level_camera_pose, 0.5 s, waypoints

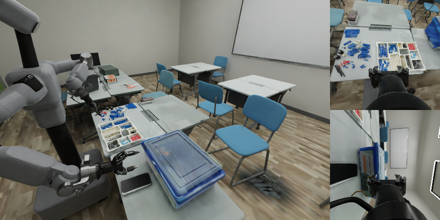R -133 555 509, 88 13 45, 12 -99 6, 87. L -532 600 1028, 41 91 10, 46 -12 -88, 87. Camera 754, 0 48 88, 100 0 0
R467639377588513545512401506087 L367650507541591510546488412087

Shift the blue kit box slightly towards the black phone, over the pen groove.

done
